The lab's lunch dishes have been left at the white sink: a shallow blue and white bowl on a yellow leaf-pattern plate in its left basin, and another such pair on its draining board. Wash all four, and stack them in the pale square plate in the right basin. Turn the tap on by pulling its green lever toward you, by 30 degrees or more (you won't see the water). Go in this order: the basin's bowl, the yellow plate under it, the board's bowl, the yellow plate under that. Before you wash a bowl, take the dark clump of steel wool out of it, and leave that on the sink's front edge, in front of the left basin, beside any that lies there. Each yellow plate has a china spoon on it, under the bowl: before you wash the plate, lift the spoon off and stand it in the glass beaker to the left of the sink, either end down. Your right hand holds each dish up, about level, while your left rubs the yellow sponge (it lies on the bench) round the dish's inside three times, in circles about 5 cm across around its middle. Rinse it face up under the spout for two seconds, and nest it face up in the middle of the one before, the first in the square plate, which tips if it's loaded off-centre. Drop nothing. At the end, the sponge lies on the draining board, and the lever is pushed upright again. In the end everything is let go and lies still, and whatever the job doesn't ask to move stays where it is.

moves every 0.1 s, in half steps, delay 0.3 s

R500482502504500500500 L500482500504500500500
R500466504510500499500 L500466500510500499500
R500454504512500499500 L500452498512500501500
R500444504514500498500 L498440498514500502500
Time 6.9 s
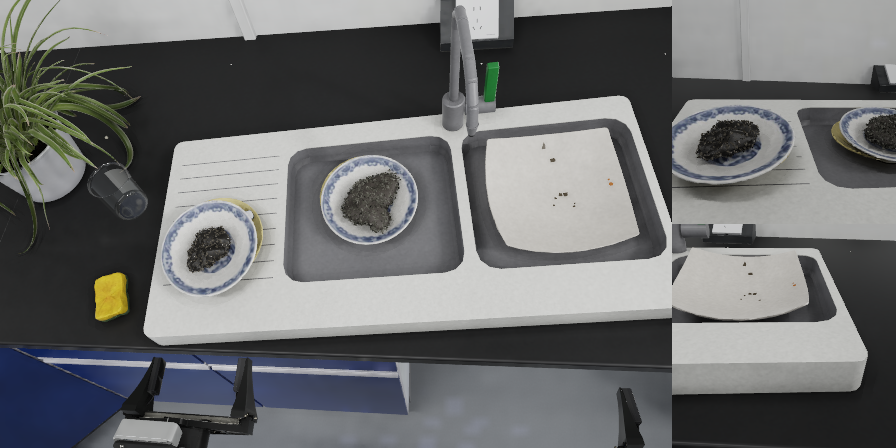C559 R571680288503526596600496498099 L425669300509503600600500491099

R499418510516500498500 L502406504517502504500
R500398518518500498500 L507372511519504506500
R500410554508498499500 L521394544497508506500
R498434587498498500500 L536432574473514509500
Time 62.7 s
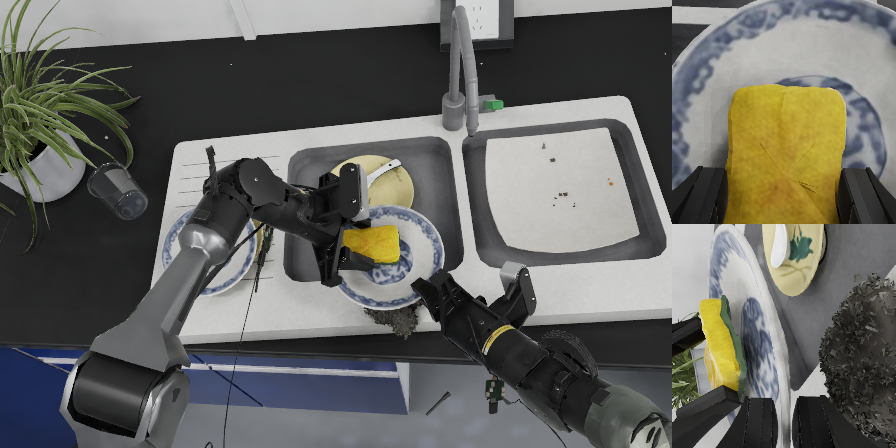C559 R499677324442541570527591468005 L480674342557582503502502400045

R488478515513500509496 L558516496498500502500
R486476518513500511496 L559508522500500500500
R486474518513500511496 L538504548
R484472518513500511496 L515502563498500500500
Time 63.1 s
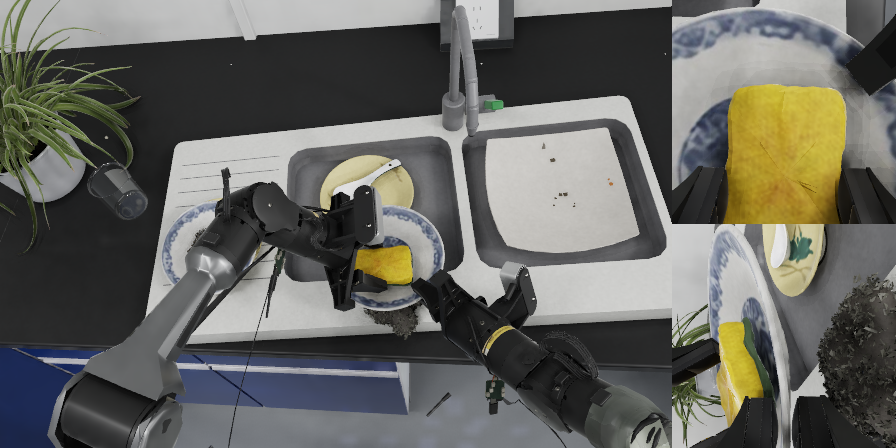C559 R499677324442541570528591469005 L484675336556583503501503400045

R484472518513500511496 L483498560
R484472518515498510496 L456496553
R484472518515498510496 L431492532498498504500
R484472516515498508496 L419490511503498506500
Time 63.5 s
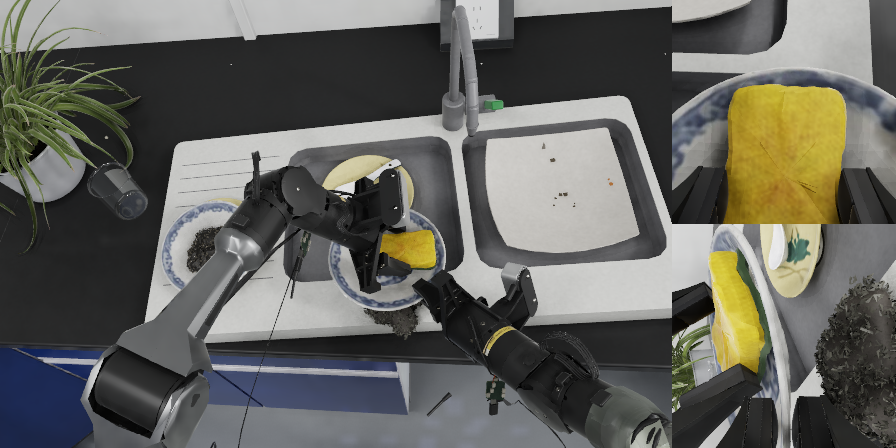C559 R499677324442542570527591468005 L493675342558582503501503400045

R484474516515498508496 L423492478501500506500
R486474518515498508496 L431496455499502506500
R486474518515498508496 L461504438497502506500
R486474518515498508496 L488508431499502506500
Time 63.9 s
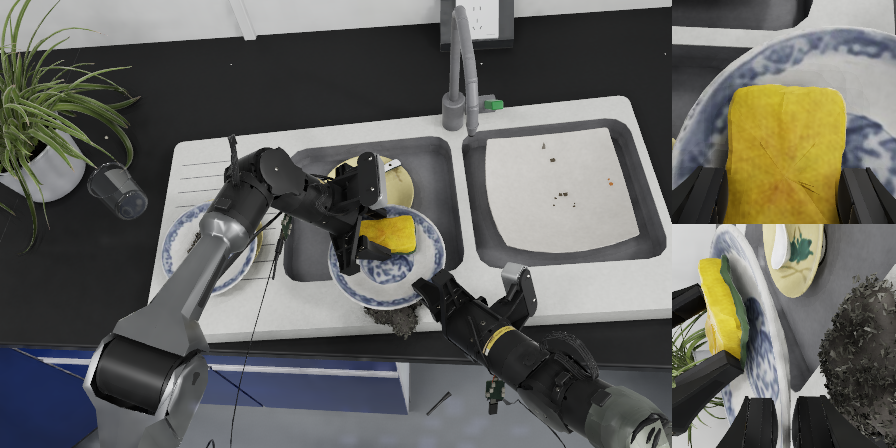C559 R499677324442541570526591468005 L485674347558582503502502400045

R488476517513500511496 L520512441
R488476519513500511496 L543512453
R488476519513500511496 L557514486498502502500
R488478517513500509496 L562514511
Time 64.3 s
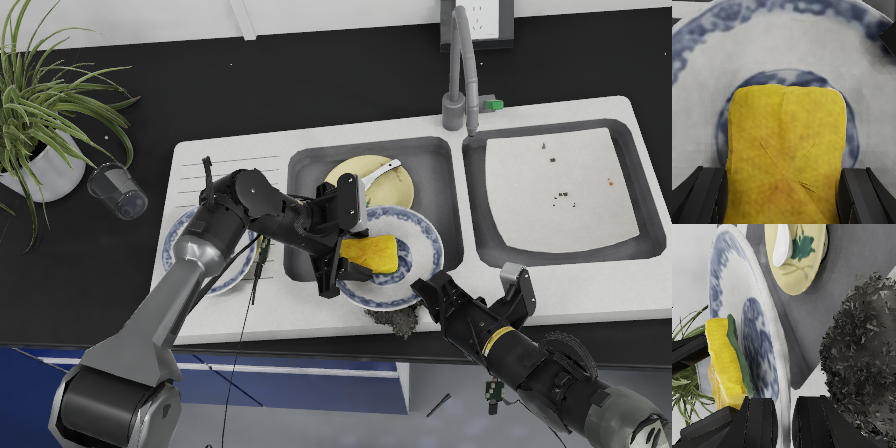C559 R498677324441541570527591469005 L480674338557582503502502400045

R488476517513500511496 L543510540498500500500
R486476518513500511496 L525508558
R486474520513500511496 L493502563
R484472518513500511496 L469498562
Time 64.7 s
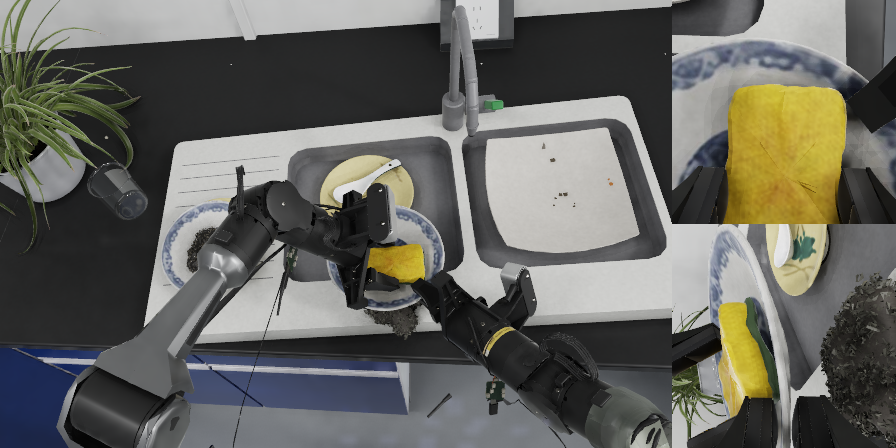C559 R499677324442540570526591470005 L490674337557582503501503400045

R484472518515498510496 L438494541
R484472518515498508496 L420490523502498504500
R484472516515498508496 L420492491501498506500
R484472516515498508496 L426496466499500506500
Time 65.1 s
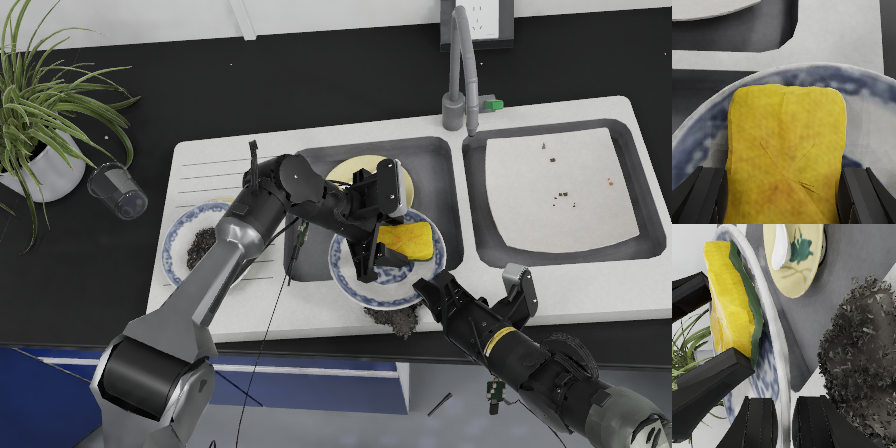C559 R499677324442540571525592469005 L491675345558582502501502400045

R484472518515498508496 L451502443499502506500
R486472518515498508496 L474508432499502506500
R486472518515500510496 L507510437
R486472520515500510496 L534512446
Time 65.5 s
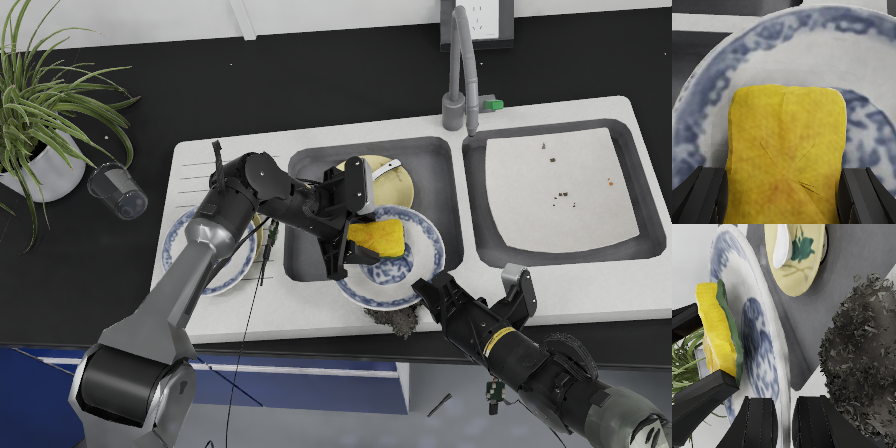C559 R499677324442540571526592469005 L482674346557582503502502400045

R488472519515500510496 L530480483498492502500
R488476517513500511496 L514446515496482502500
R488476517511500511496 L498424538498474502500
R490482515509500509496 L495418547498470502500
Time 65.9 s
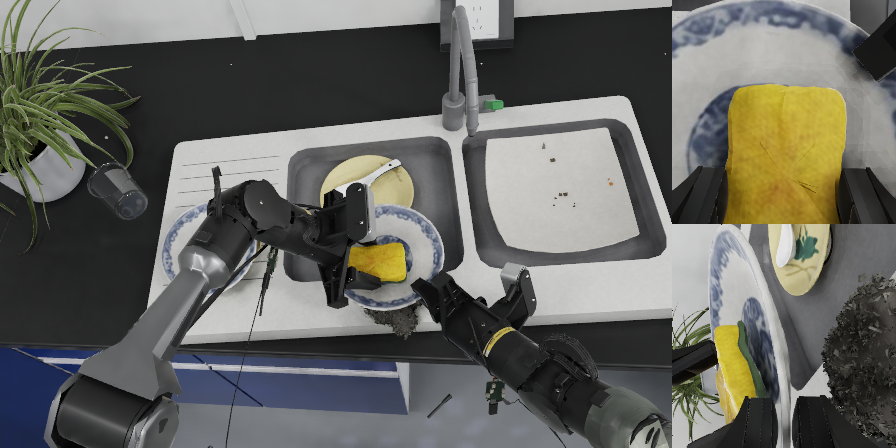C559 R499677324441539571526592471005 L483674336557582503502503400045

R490484515509500507496 L493452531498478502500
R490484515509500505496 L492480517498488504500
R490486515511500505496 L491498507498496504500
R490486515511500505496 L492500505
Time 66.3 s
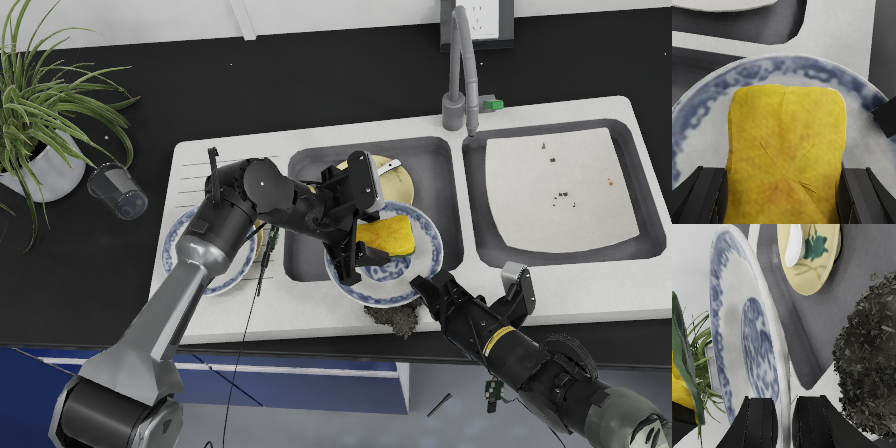C559 R498675325441537571524593472005 L485662341556582511516502401045

R490484515511500505496 L492500505
R490486515509500505496 L492498505
R489486513509500505496 L492498505
R489486513509500505496 L492498505
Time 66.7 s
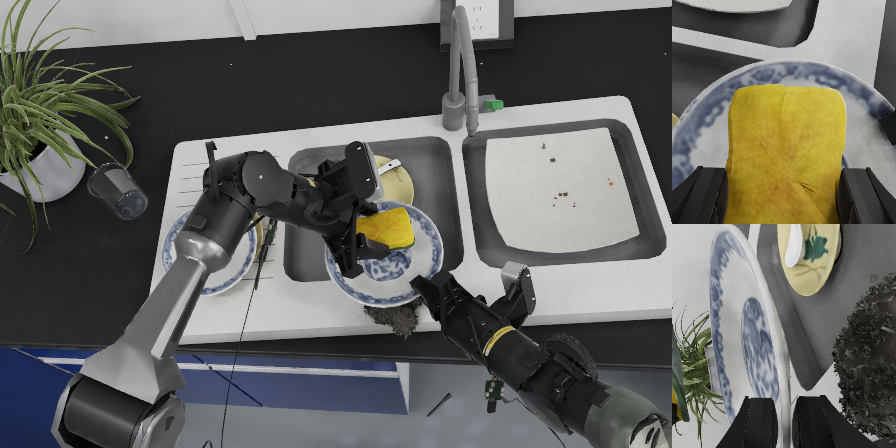C559 R498675325441537572524593472005 L485661342556582511518501402045

R489486513511498505496 L492498505
R487486513511498505496 L494498505
R487486513509498505496 L496500504
R490486515509500505496 L496500502
R490486515509500505496 L496500502
R490484515511500505496
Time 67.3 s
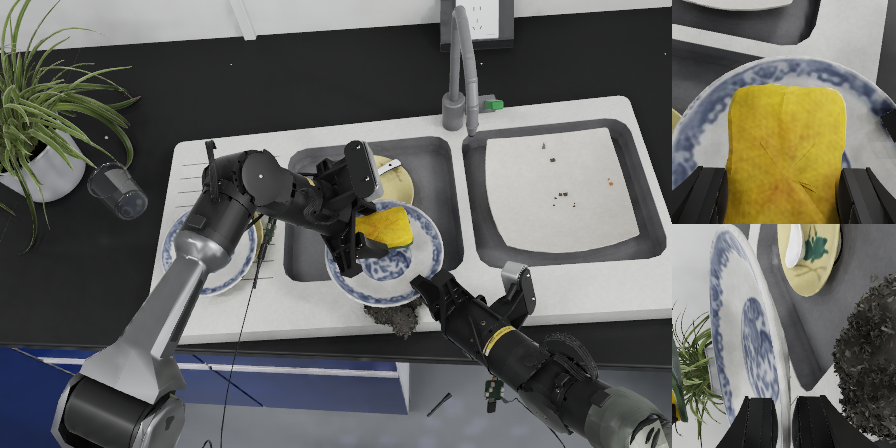C559 R498675325441537572524593472005 L484661342555583512519502402045

R490486515511500505496
R490486515509500505496
R489484513509500505496
R487486513509498505496
R487486513509498505496
R489486513509500507496
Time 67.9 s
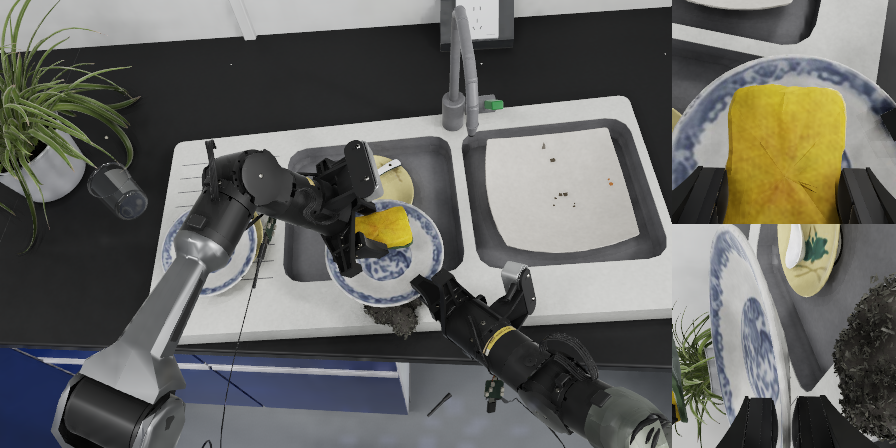C559 R498675325441537572524593472005 L484661342555583512519502402045

R490486515509500505496
R490486515509500505496
R490486515509500505496
R490486515509500505496
R490484515509500505496
R499484526509502505496 L488500497500488502500
R510486535506506503496 L473498495502478504500
R537490558504516502496 L438502489503450506500
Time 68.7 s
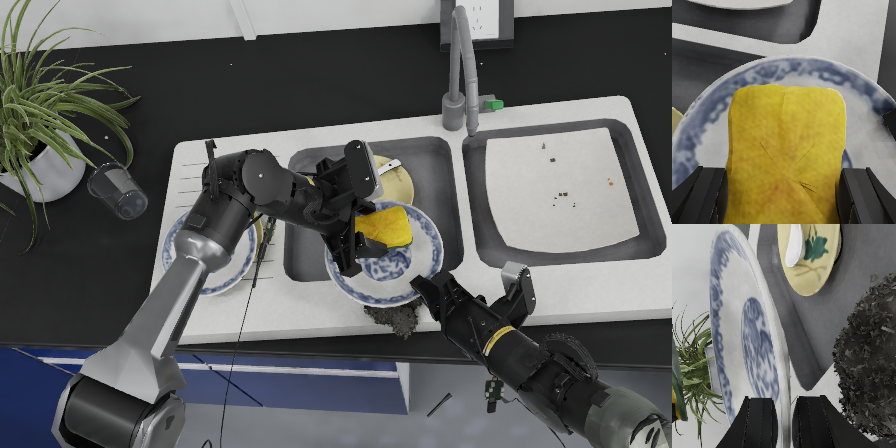C559 R498675325441537572524593472005 L484661342555583512518502402045

R555492574504522502496 L410502486505428506500
R579496592502528500496 L390502484504410504500
R594498604500532498496 L378504485504402502500
R594498602498532498496 L372514486504404498500
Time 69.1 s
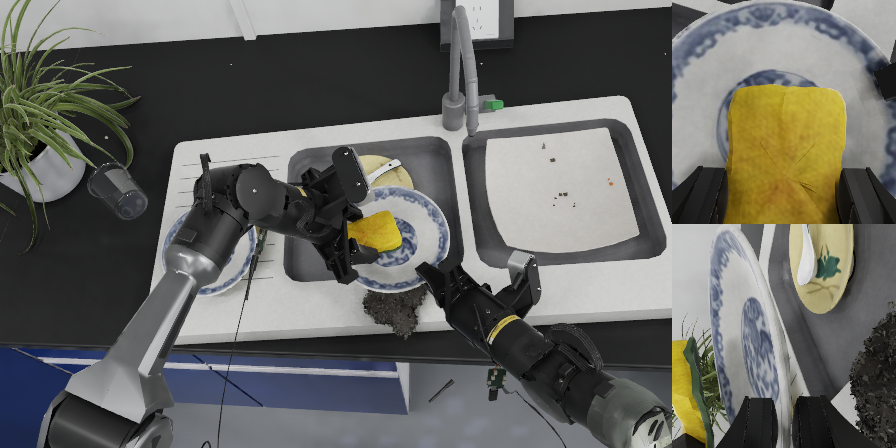C559 R502673330444535575521594472005 L478662340549585519534502406045

R585498591498528498496 L370526486504408498500
R560498568500520498496 L378560487504426498500
R542498550502514498496 L388590488504442498500
R521498530502506500496 L411626494502466502500
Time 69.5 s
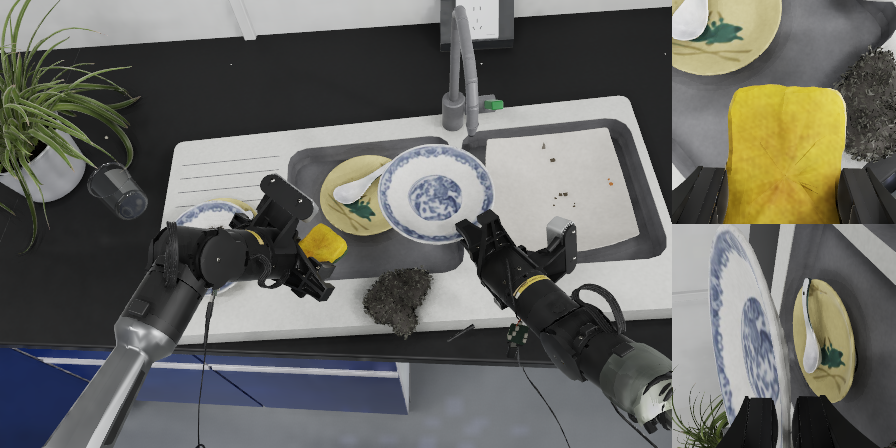C559 R517672345459537583517593467005 L459663333532586540577501436045

R510498521 L431646498501484506500
R504498516 L452638501503496508500
R501498512 L466624504505502509500
R501496512 L479592506505502509500
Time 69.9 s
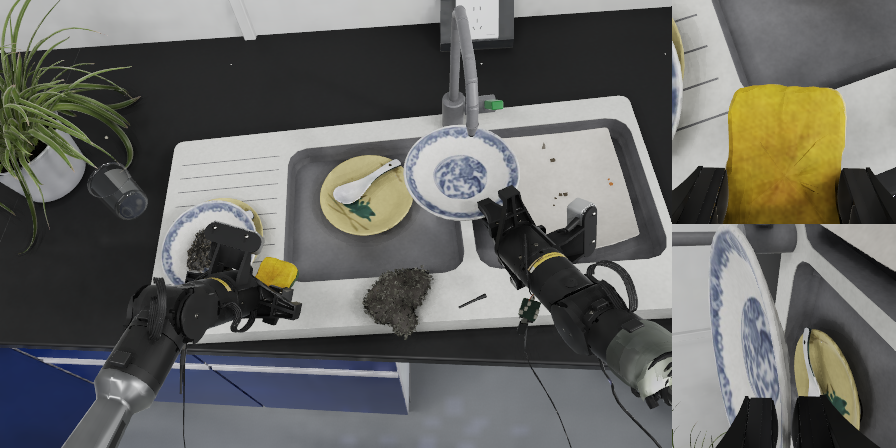C559 R524673351466539585515592464005 L442678328520587546593498464045

R501496512506502499496 L487568508505504508500
R501496512 L491540509505502506525
R501496512 L493526507503504506525
R501496512 L492522503501504508515
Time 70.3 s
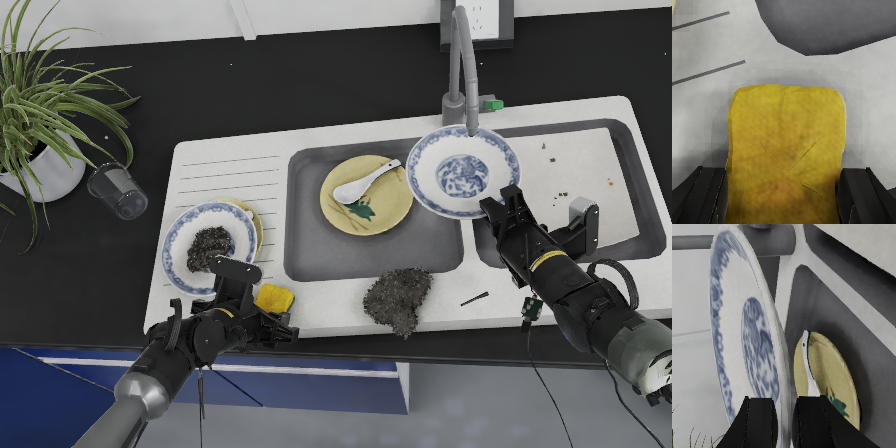C559 R524673352466539585515592464005 L438696326518587546594499466045

R501496512 L492520501499504508500
R504496514 L492496505503504506500
R504496514504502502496 L493474509505504506500
R504496514 L495436513502502502500
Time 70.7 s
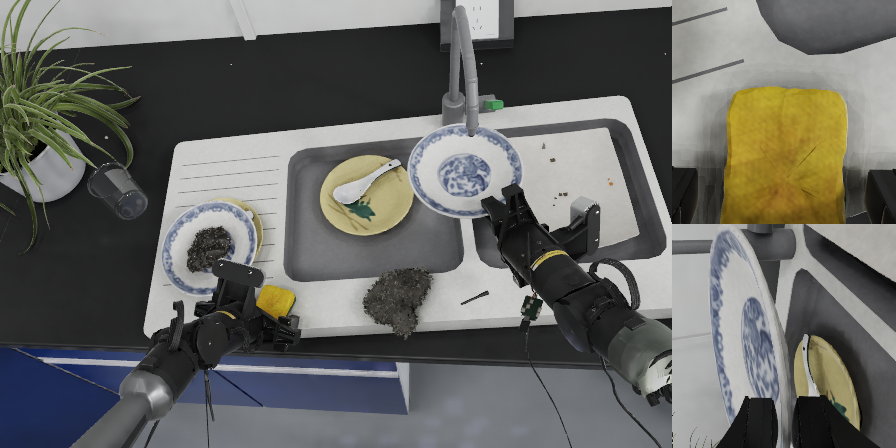C559 R525673352467539586515592464005 L438697327518586548594499466069

R504496514 L496404517500498500500
R506496515 L510412535487476487500
R506496515 L522434552473454475500
R506496515504502500496 L532472569463432460500
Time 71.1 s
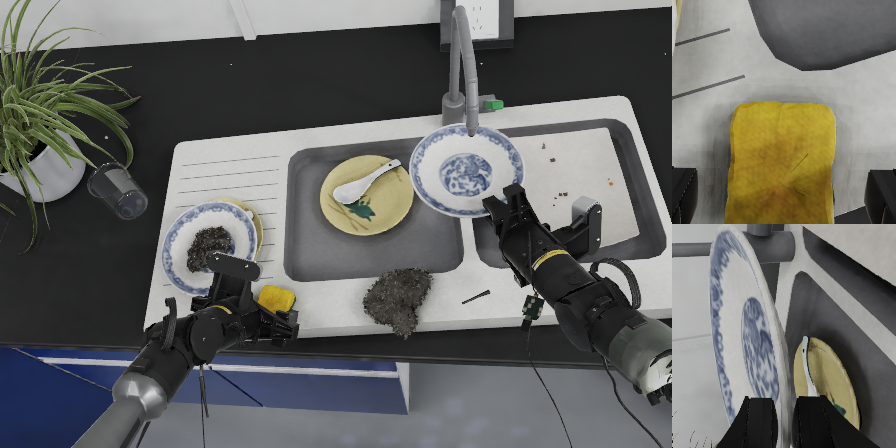C559 R525673352467539586515592464005 L439691328520585548594498466069

R504494514 L539500576457424455500
R504494514 L543516580455418453500
R504494514 L549516581454414451500
R506496513 L551514581454412451495
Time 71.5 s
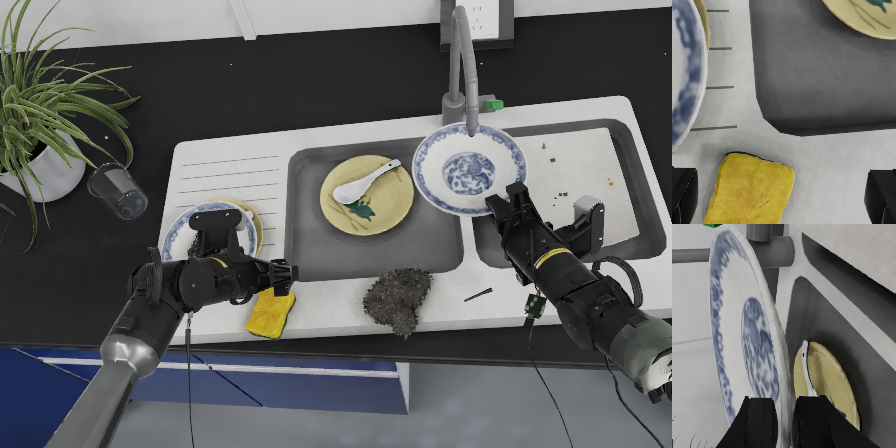C559 R526673353468539586514592463005 L443678336522588542597478495069

R504496514506502501496 L551512579454412451500
R503496512506502501496 L551510579454412451500
R501496512 L553506577455412453500
R503494512506502501496 L553502577455412453500
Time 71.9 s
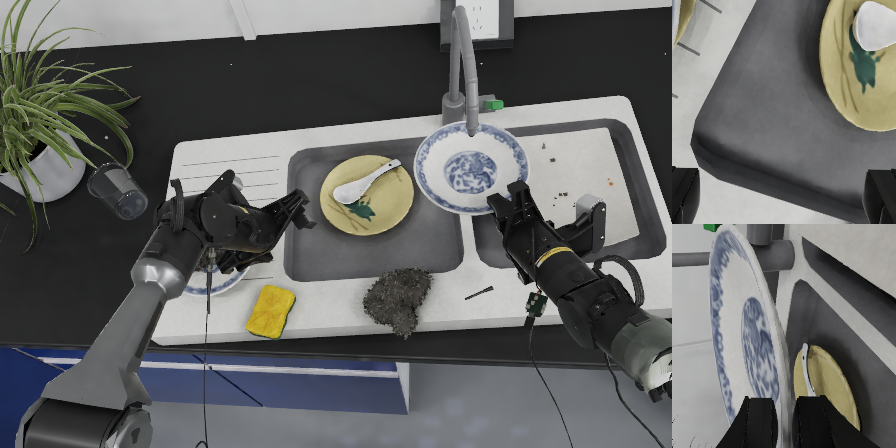C559 R527673353468540586514592463005 L451680350529590532576458549066

R503494512506500499496 L553500577455412453500
R514496515502504500496 L555496574456412451500
R526498517500506498496 L555492574456412451500
R555508526489514495496 L552502571462418452495
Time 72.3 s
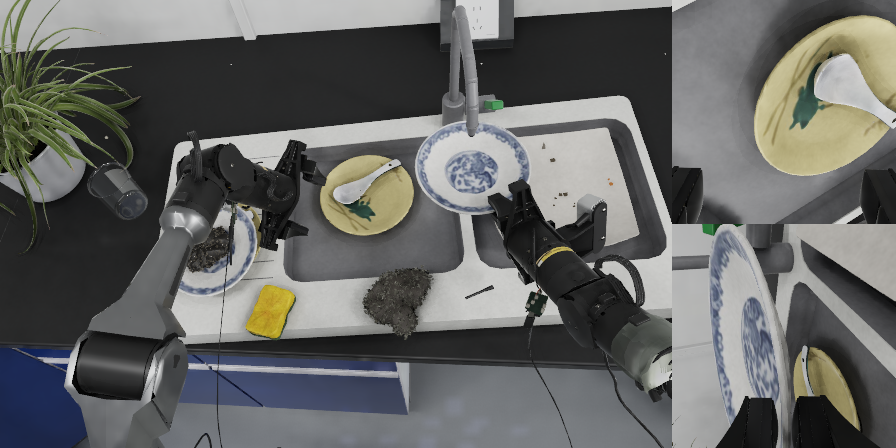C559 R527673353469540586514592463005 L460681364538588527528461588065

R582516533483520494496 L550510567467424455495
R605524537475526493496 L535522540477450472500
R619530537469530491496 L520526518488472485500
R612540534469526491496 L510508503497490494500
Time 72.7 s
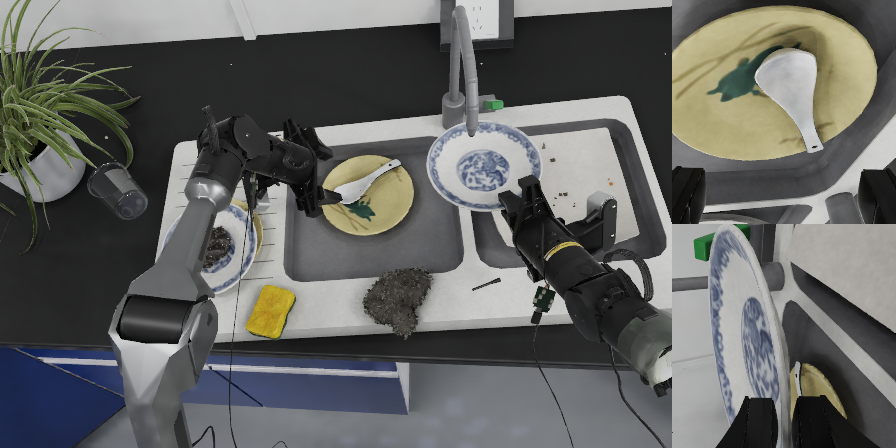C559 R533674355473544586513590458005 L468684378546584528473484595062

R604546527469524491496 L508490499
R573542520477516494496 L508482497
R550536515483510496496 L508480497
R525522509492504497496 L508480497
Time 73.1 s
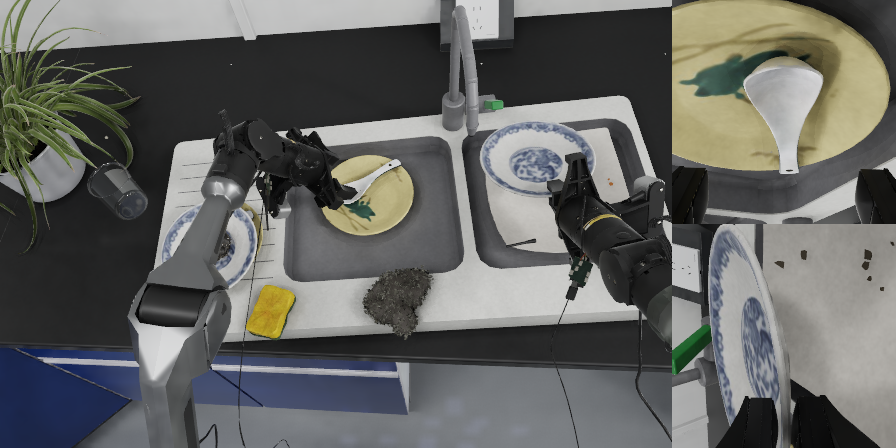C559 R551678360489559580509581442005 L471690382548583528456495590061

R511510507 L508482497
R505504508 L506482497
R505502508 L506482497
R505504506 L506482497
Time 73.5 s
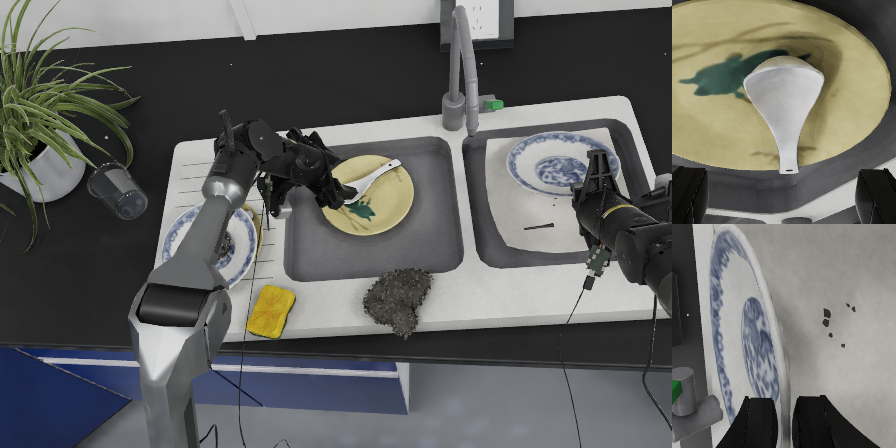C559 R559683361494566575506575434005 L471690382548583528456495590061

R505504506 L506482497
R505504506 L506482497
R505504506 L504482498
R505504506 L502484498
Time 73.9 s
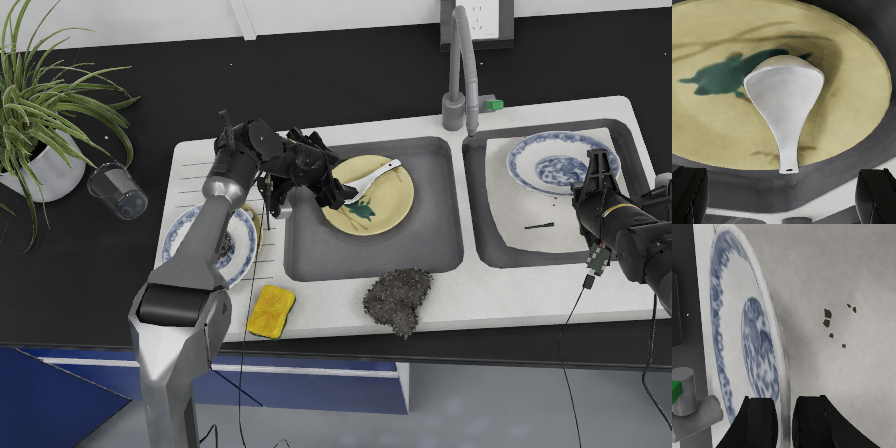C559 R559683361494566575507575434005 L471690382548583528456495590061

R505504506 L502490498
R502504504 L500494498
R502504504 L500496500
R502502504 L500494500
